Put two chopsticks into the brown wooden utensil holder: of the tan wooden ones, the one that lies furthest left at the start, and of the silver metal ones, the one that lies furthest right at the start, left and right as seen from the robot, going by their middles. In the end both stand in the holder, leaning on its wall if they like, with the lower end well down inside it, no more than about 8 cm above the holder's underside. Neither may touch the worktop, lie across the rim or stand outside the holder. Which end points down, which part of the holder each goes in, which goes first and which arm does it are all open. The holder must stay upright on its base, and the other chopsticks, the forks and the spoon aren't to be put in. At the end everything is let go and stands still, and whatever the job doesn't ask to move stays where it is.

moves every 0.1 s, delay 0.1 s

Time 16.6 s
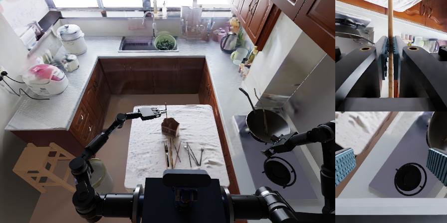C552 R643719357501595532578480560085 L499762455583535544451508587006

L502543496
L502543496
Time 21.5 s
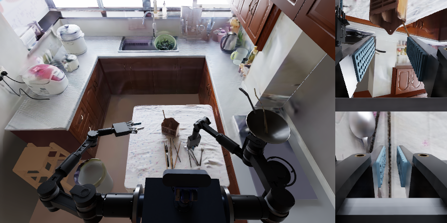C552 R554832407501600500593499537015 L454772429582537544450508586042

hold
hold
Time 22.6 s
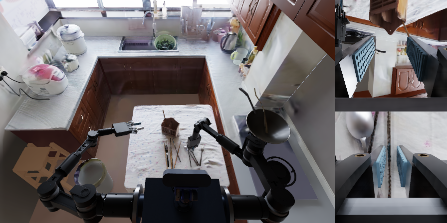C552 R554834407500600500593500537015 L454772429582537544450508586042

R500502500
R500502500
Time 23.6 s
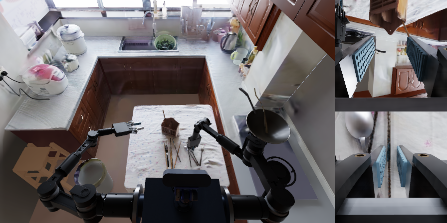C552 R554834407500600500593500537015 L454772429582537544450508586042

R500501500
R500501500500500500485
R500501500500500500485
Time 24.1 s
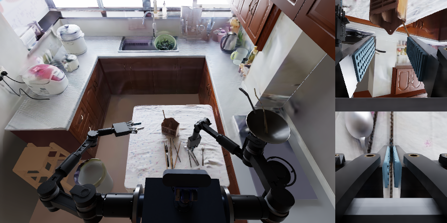C552 R554834407500600500593500537004 L454772429582537544450508586042

hold
hold
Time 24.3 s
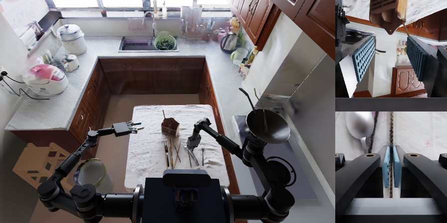C552 R554834407500600500593500537004 L454772429582537544450508586042

R500494500
R500488500
R499475502504500501496
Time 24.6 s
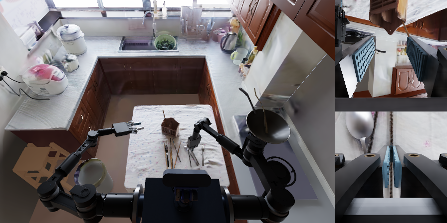C552 R554833407500600500593500537004 L454772429582537544450508586042

R497464504507500503496
R494453507512498506496
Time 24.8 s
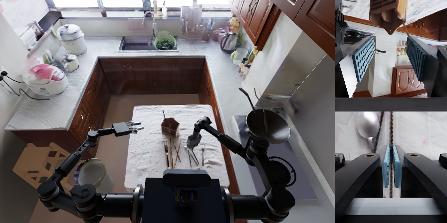C552 R553827407499600503593500537004 L454772429582537544450508586042

R494447512516498508496
R491446515519498509496
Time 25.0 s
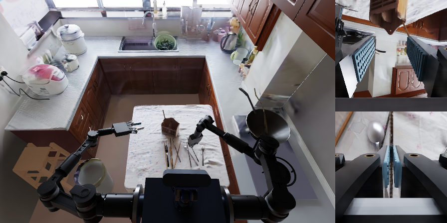C552 R551813410492598516592501538004 L454772429582537544450508586042

R490448518521499509496
R487451519521498510496
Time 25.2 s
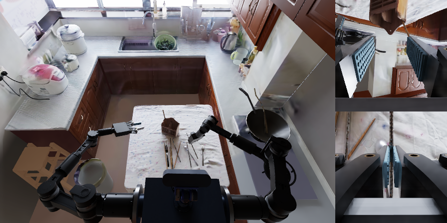C552 R549805412487595528592501539004 L454772429582537544450508586042

R484453521521498510496
R481455523522498510496
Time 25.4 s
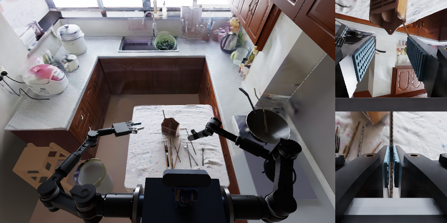C552 R546795417479588542592502540004 L454772429582537544450508586042

R480457525522498510496
R478460526522498510496
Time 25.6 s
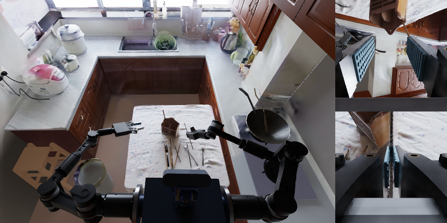C552 R541785422473578556591502542004 L454772429582537544450508586042

R476461528522497510496
R472465531522497510496
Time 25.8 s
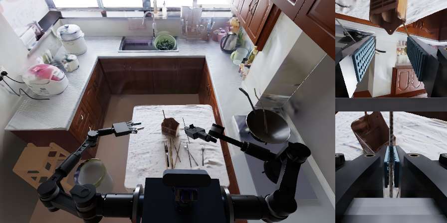C552 R536776428466565568590502543004 L454772429582537544450508586042

R471469532521498509496
R467474534520498508496
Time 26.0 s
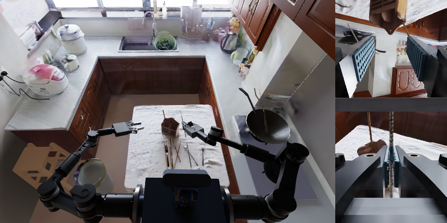C552 R530768435460550577589502545004 L454772429582537544450508586042

R463480536519497508496
R468489533516498506496
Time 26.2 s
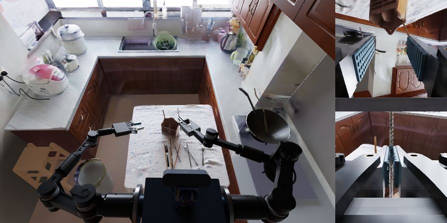C552 R523762443456535583589501546004 L454772429582537544450508586042

R472495527512498504496
R479500518507499503496
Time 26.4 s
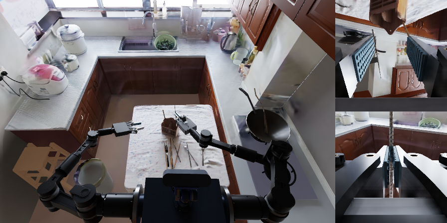C552 R516760450454524585588500547004 L454772429582537544450508586042

R488502511505500502496
R494502504
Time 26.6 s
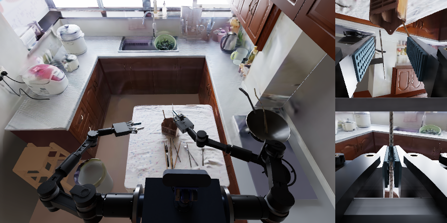C552 R513760453453519586588500548004 L454772429582537544450508586042

R499501501
hold
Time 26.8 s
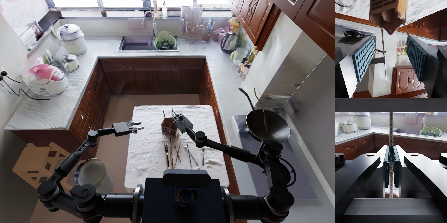C552 R512761454453517586588500548004 L454772429582537544450508586042

hold
R502505500
R505511500
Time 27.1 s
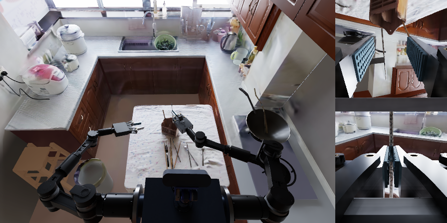C552 R512761454453517586588500548004 L454772429582537544450508586042

R506523498499499499496
R506534496
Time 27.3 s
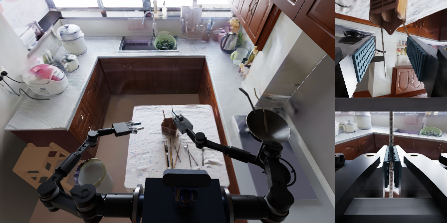C552 R512764453452517586587499549004 L454772429582537544450508586042

R505541494
R504544493
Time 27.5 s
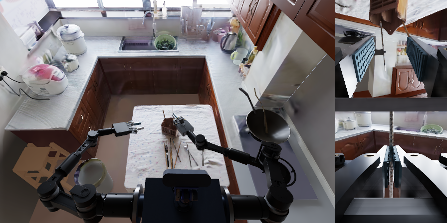C552 R514771453452518586587500549004 L454772429582537544450508586042

R503545492
R504544492
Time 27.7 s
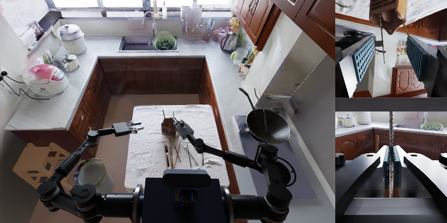C552 R515781451452518586587500549004 L454772429582537544450508586042

R503534493
R501525495
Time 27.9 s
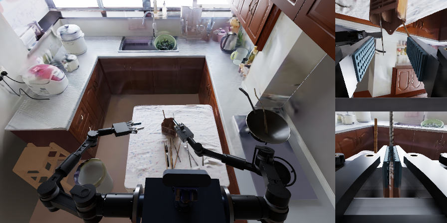C552 R516789450452518586587500549004 L454772429582537544450508586042

R500515497
R500508498
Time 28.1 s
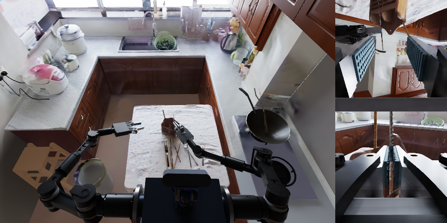C552 R516795449452518586587499549004 L454772429582537544450508586042

R500503500
hold
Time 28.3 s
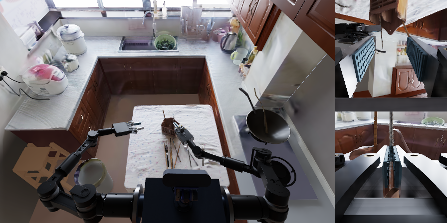C552 R516795449452518586587499549004 L454772429582537544450508586042

hold
hold
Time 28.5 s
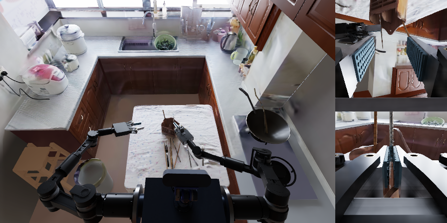C552 R516795449452518586587499549004 L454772429582537544450508586042

R500500500500500500515
R500500500500500500515
R500500500500500500513
